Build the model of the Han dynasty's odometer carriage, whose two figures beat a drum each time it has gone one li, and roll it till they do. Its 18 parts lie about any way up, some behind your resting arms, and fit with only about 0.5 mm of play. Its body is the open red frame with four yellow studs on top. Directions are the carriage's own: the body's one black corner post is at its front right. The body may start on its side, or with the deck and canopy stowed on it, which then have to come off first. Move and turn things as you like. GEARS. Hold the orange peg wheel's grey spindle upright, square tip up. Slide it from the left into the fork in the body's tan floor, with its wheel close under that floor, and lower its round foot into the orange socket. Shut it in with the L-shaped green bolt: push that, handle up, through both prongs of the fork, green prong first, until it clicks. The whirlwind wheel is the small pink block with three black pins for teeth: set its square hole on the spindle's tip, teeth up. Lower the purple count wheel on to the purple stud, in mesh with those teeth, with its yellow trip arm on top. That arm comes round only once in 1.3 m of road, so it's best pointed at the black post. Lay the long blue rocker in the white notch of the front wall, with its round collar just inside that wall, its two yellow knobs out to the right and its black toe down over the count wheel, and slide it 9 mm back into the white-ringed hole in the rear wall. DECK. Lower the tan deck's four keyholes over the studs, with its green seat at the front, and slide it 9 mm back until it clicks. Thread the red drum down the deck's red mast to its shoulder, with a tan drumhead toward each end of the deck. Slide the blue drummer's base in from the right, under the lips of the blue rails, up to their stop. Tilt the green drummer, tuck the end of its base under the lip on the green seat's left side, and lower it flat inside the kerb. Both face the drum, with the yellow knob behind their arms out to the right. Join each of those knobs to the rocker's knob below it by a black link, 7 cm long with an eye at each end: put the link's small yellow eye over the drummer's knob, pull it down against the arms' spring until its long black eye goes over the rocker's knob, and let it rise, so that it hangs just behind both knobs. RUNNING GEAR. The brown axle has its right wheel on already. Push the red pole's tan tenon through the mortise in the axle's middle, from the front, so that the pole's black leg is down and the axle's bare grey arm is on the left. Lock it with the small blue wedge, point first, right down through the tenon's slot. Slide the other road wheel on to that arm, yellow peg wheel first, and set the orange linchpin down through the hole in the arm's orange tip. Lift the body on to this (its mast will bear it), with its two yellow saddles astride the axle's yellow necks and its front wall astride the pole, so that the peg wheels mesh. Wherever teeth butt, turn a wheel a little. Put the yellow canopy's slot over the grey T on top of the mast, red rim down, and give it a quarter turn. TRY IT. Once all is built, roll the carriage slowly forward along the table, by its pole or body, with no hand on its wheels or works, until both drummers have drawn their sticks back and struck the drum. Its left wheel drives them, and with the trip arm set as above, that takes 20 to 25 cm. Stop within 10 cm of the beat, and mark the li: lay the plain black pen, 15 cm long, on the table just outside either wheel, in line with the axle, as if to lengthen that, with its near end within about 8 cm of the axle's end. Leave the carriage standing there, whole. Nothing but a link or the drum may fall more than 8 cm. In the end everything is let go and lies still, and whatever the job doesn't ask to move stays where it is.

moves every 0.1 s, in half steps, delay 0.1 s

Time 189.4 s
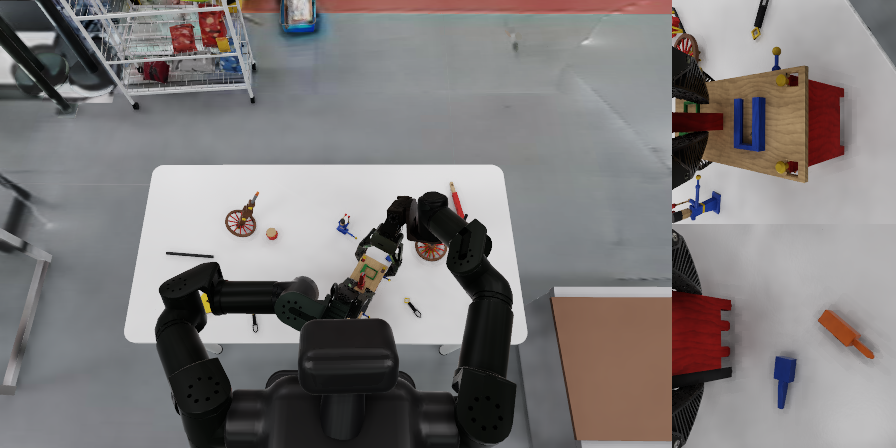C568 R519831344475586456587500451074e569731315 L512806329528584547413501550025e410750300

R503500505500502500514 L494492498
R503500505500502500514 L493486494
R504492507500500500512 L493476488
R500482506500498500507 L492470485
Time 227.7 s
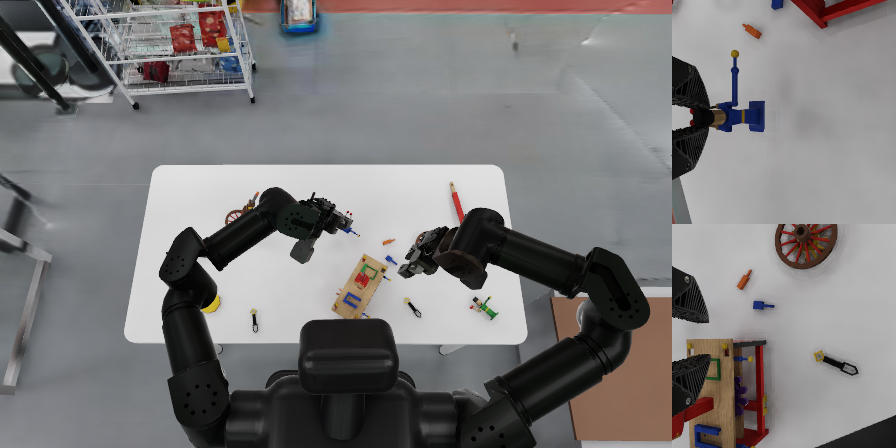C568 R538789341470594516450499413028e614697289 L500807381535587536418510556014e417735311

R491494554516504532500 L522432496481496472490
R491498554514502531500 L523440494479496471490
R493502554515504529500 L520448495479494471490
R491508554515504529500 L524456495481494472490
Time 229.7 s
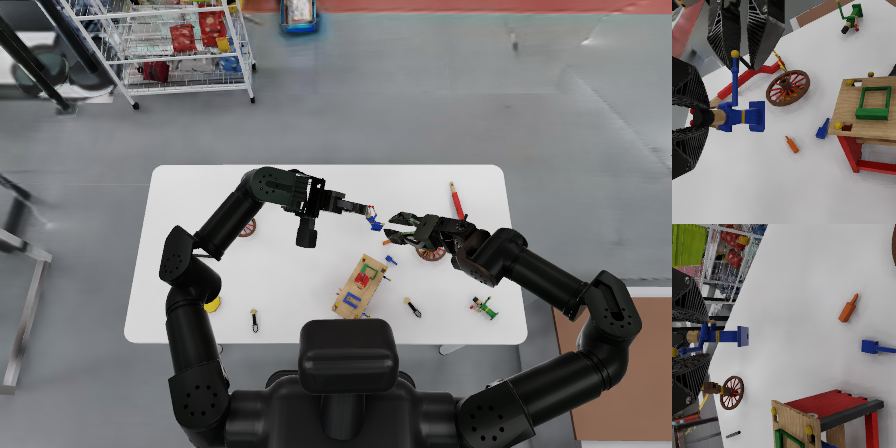C568 R527791368431562538449495414028e619713283 L515789378570571513431561538014e419733313

R504504501
R504502501
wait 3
R492508506
R480516513499500502500
R471520515
R476520512
R480516511
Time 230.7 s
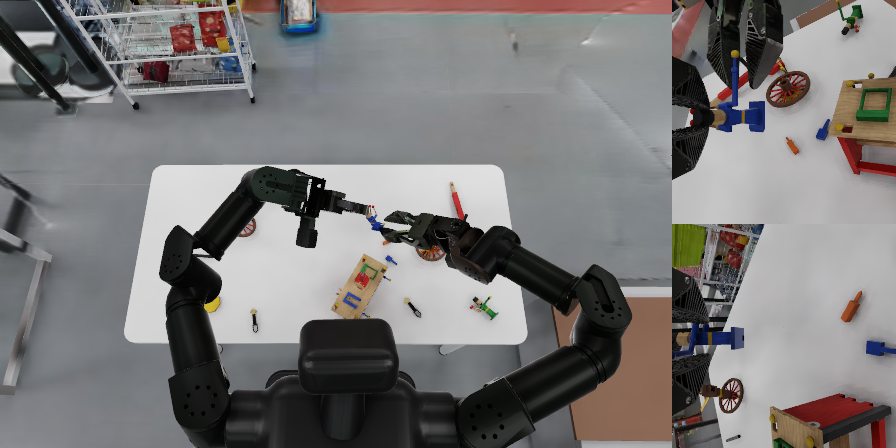C568 R524794370431562538449495414028e617714286 L515789378570571513431562538014e419733313

R488510505
R490508505
R490508505
R488508505
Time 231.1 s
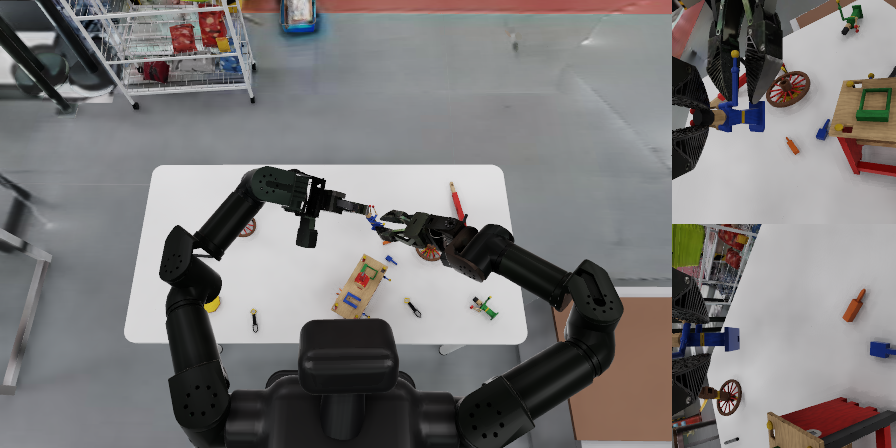C568 R521796372431562538449495414028e615716289 L515789378570571513431562538014e419733313

R488508505
R493506504
R493504502
R493506504
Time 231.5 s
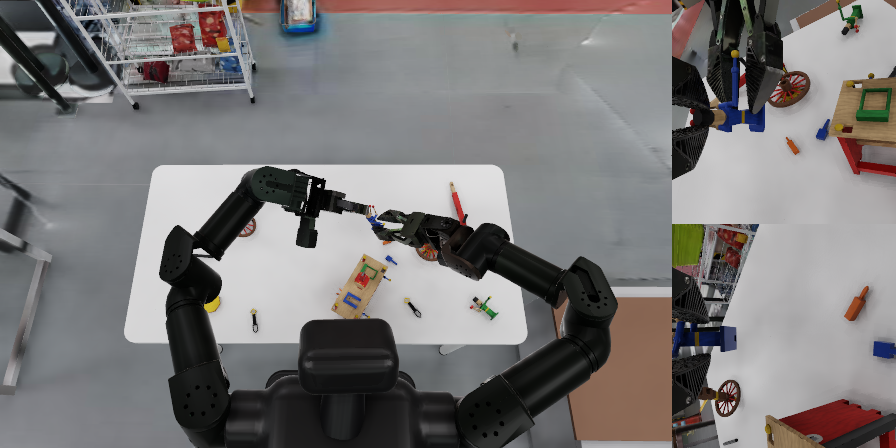C568 R520798373431562538449495414028e614716290 L515789378570571513431562538014e419733313

R491504502
R496502501500500500473
R498500501500500500473
R498500499500498500481
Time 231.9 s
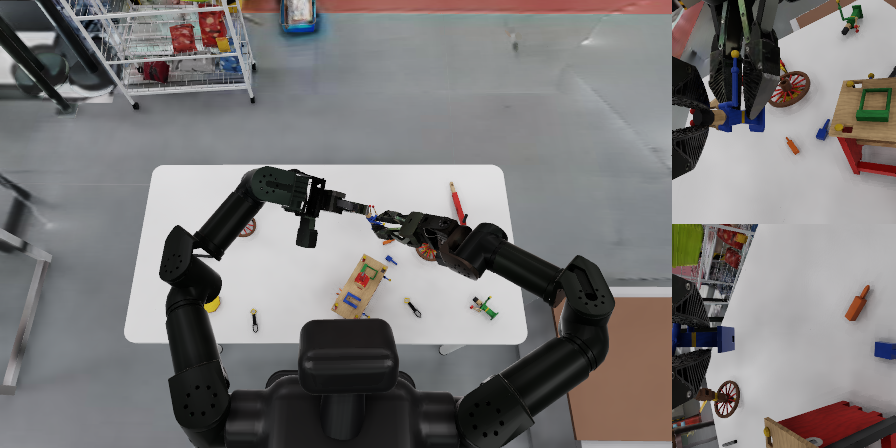C568 R519798373431562538448495414016e613717291 L515789378570571513431562538014e419733313

R498500499500498500489
R498500499502500501489
R498500499502500501488
hold
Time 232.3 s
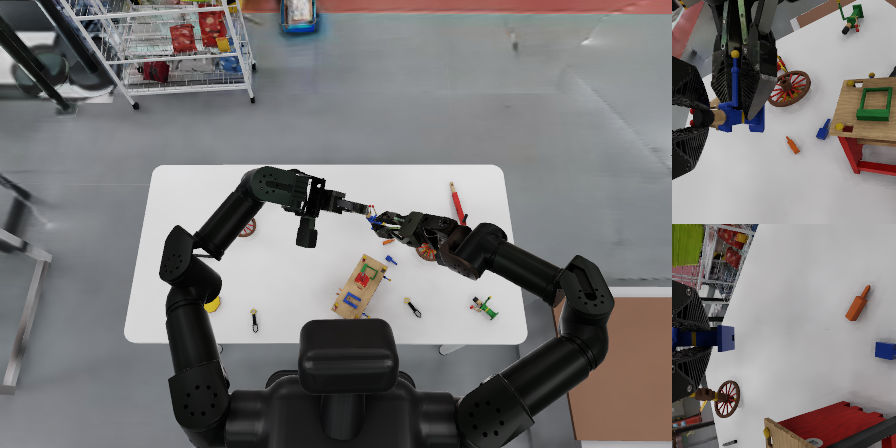C568 R519798373431561538449495414013e613717291 L515789378570571513431561538014e419733313

hold
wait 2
L501500498501500498514
L501500498501500498509
L502500499500500500507
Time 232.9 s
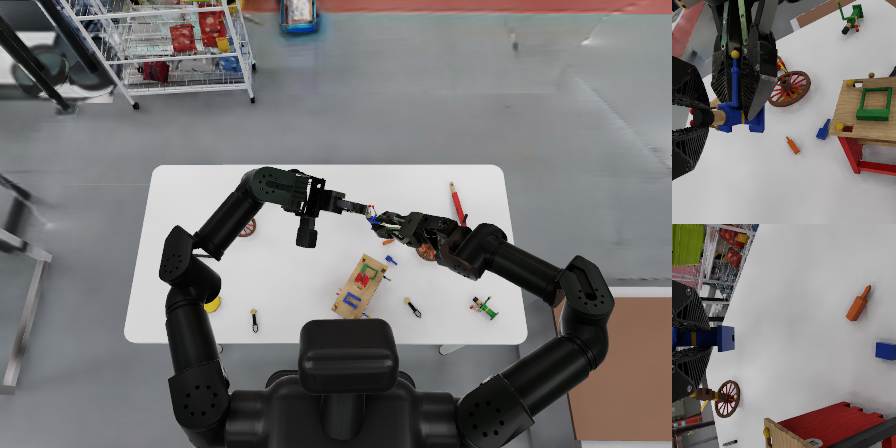C568 R519798373431561538449495414013e613717291 L515788377570570512431562538021e419733313

L498502501
L497502503
hold
hold
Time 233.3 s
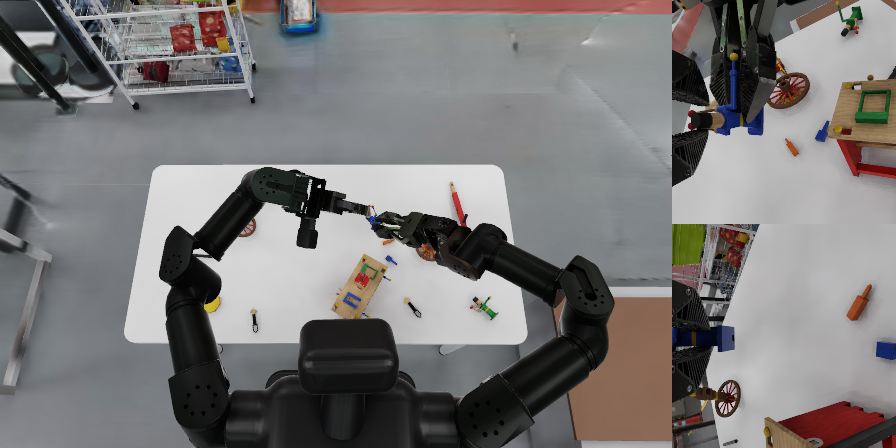C568 R519798373431561538449495414013e613717291 L515789377570570513431562538021e419733312

L494496500
L490490499
L484484498
L480480496
L476478497
L476476497
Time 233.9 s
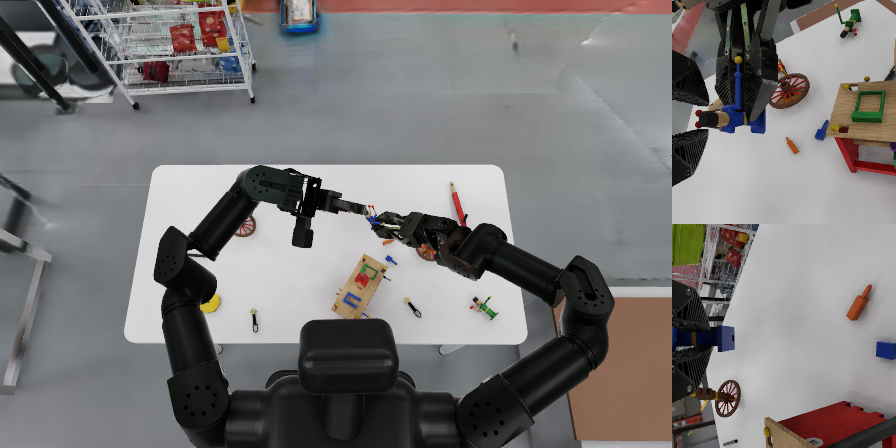C568 R519798373431561538449495414013e613717291 L512786377570570513431562538021e416732312

L472472496
L470468496
L480480498
L494492500
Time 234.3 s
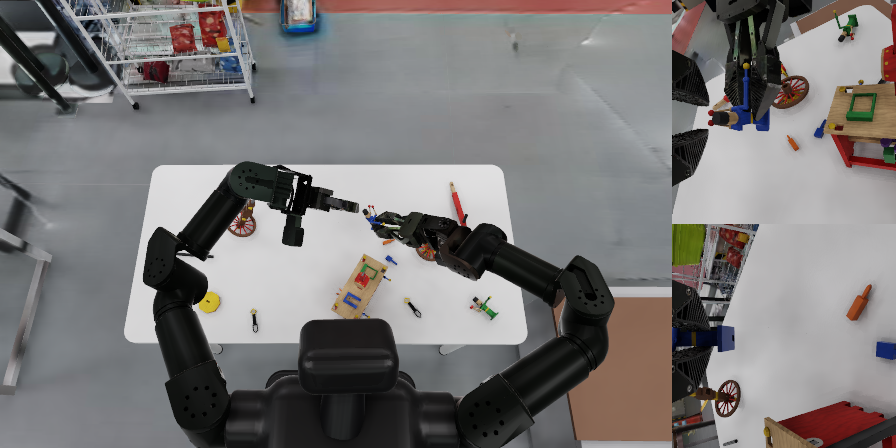C568 R519798373431561538449495414013e613717291 L507780376570570513431562538021e412730311

hold
hold
R509482492 L485492494496500499500
R515464484501500502490 L472482490494498500500
R518450468505498510490 L465484490487492502500
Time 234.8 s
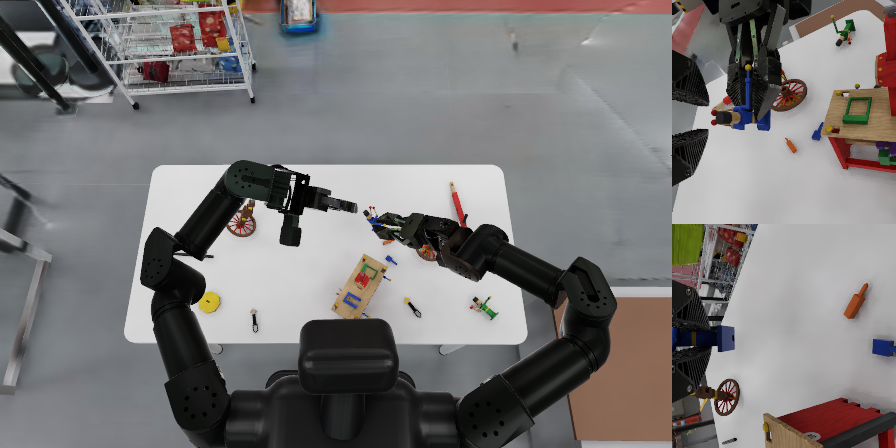C568 R520797372431561538449495414013e615716289 L505779375570570511431563537021e411729310

R516448451510498515490 L470488483481490501500
R516458451509498513490 L473498484483492501500
R511472441506498514490 L473506484482492503500
R508474436510498517490 L477508479479490502500
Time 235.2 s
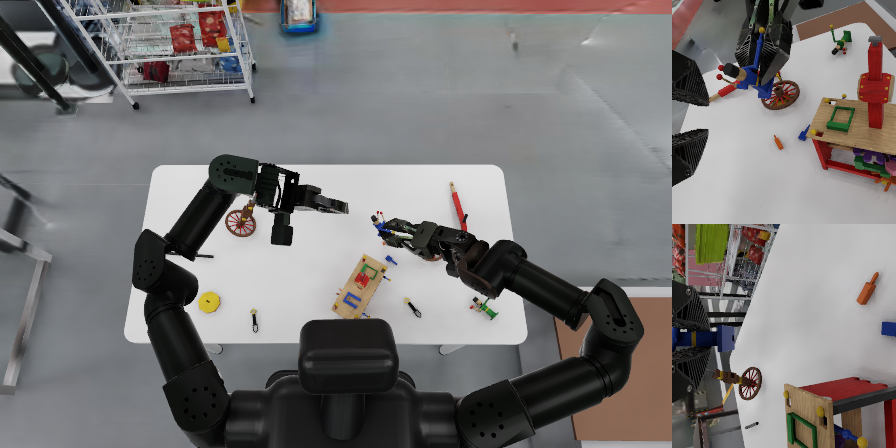C568 R523787363425552541450496413013e622715278 L500776371569572507429566525021e408728309

R511480426510498517490 L475510478478488504500
R505490454504498509490 L482510489487494502500
R503492453504498509490 L488512484487494502500
R501486440510496515490 L485512479481490501500
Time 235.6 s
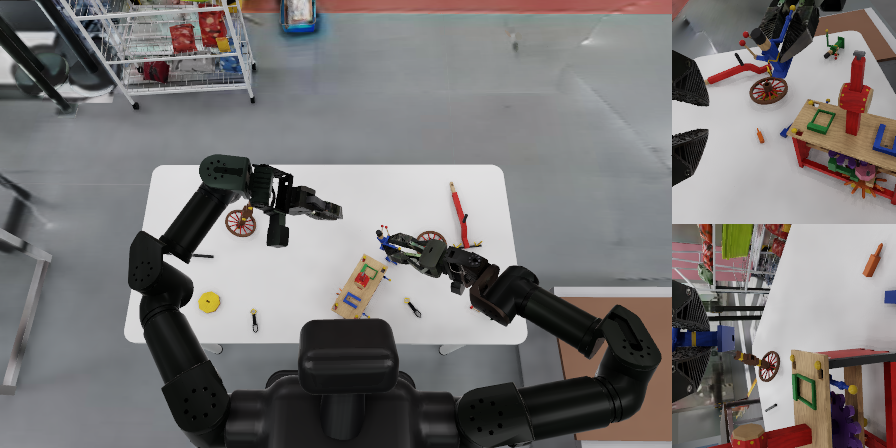C568 R524782351419541543452497412013e626715265 L496777367568573501427568511021e405728308

R506492423510498517490 L481516474479490502500
R504500451503500511490 L485516485487494502500
R501500452503498511490 L488514484487494502500
R499494439510498515490 L486516477480492503500
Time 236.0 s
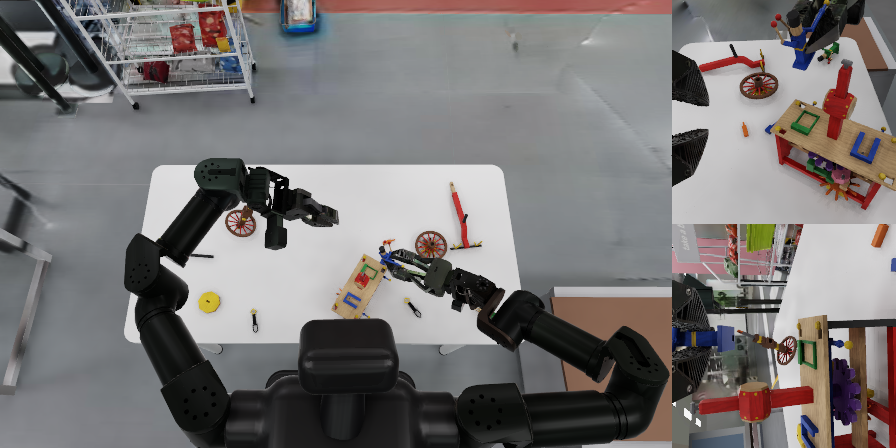C568 R525780340415529543454498411013e628716257 L493779363568574496426568499021e403729306

R501506423508498517490 L482522474479490502500
R499506452504498509490 L490516485487494502500
R498514456505498510490 L488518482487494502500
R493512444510498515490 L488518476481490501500
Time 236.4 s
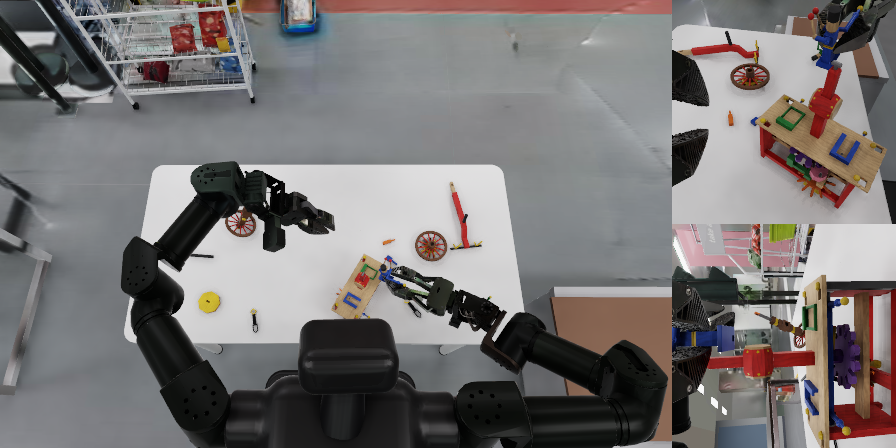C568 R524779329412518544456500410013e628717254 L491782359567574491426566487021e401730305

R489528424508498517490 L483524472477490502500
R492518454503498511490 L490518483487494502500
R486532463502498509490 L492518483487494502500
R477540464507498512490e479562536 L489520474480492503500
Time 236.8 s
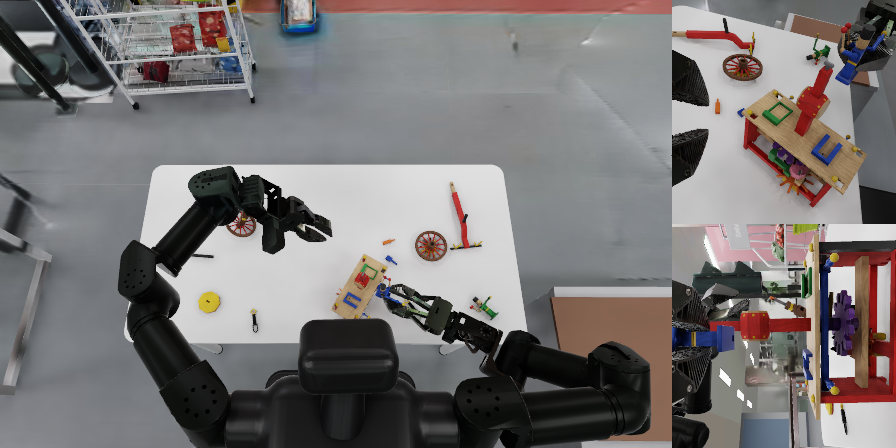C568 R523783319410507544456500410013e626724258 L489785355567573486427563475021e398731302

R469558449506496514490e471578537 L485526471476490504500
R470560475504500509490 L485530466474488503500
R465566490 L484532462470486502500e486522477
R477542502 L487526471479490502500e490520483
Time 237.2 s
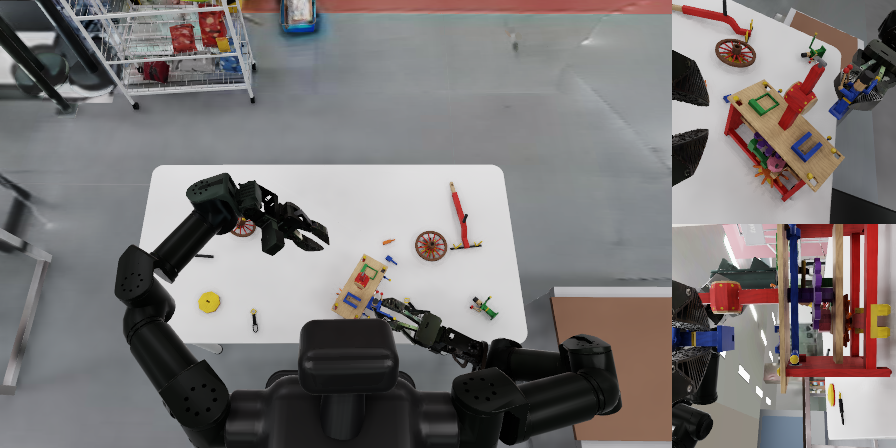C568 R517794312410501543457500410013e622735265 L486789350567571480428557460021e396732300

R480532503 L491526473479490502500
R483532510 L489528466472486502500
R486520506 L486540456466486503500
R495504503 L486540454466486503500
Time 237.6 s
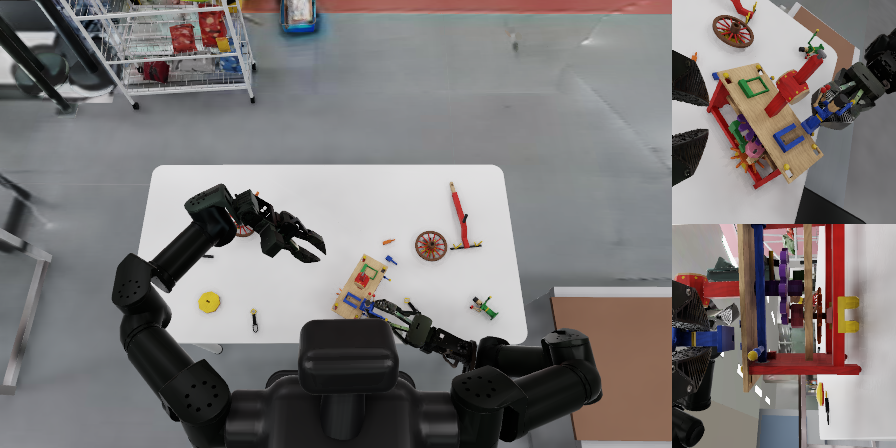C568 R513801313409501542458500409013e618741268 L484794344569567473432547444021e394735297

L488540455466484503500
L488542455465484505500
L490544454465486505500
L492542454466486503500
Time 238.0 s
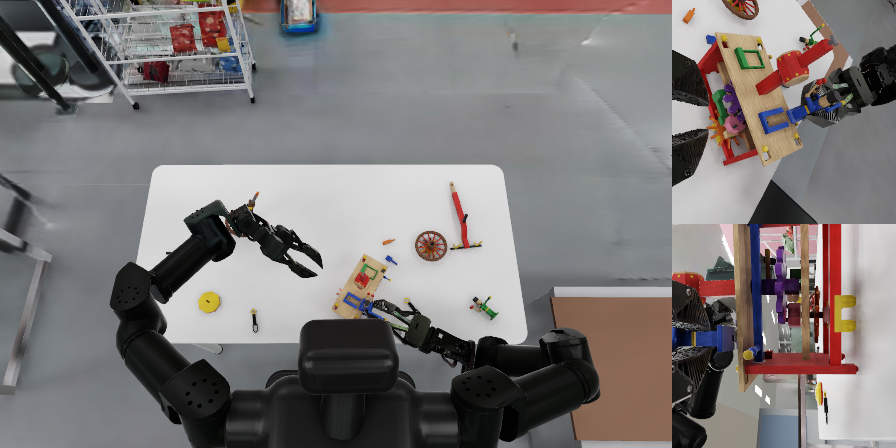C568 R513802313409501542458500409013e617742269 L482801335571561465439530427021e392738293

L496542455466486503500
L500540458468486503500
L500528471480492503500e499520483
L501522475485494502500e498518485
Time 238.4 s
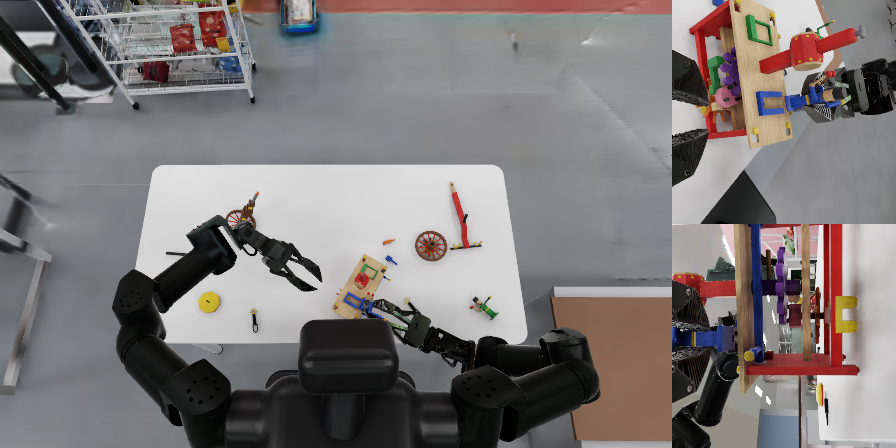C568 R513802313409500542458500409013e617742269 L482810327574554459446511417021e391742290

L506516481485492500500
L506518481485492502500
L504514487489496501500
L505512489494498500500
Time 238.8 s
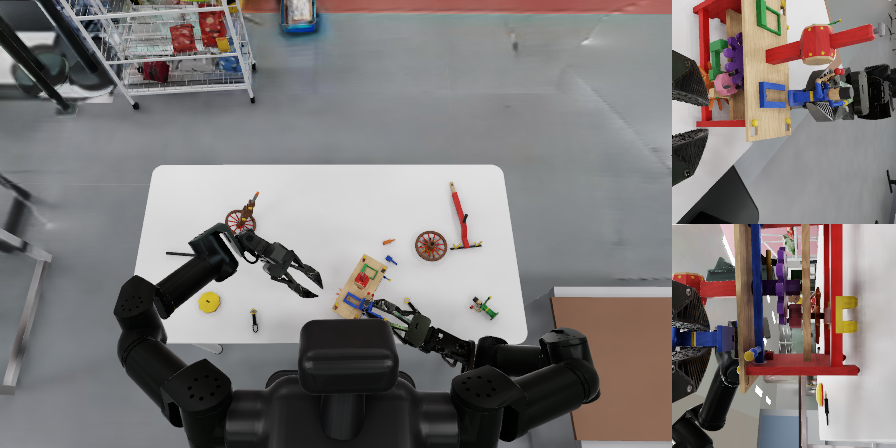C568 R513801313409500542458500409013e617742269 L483812324575551458450504414021e391744288

L507512490
L510510488
L509510490498498501500
L509510490
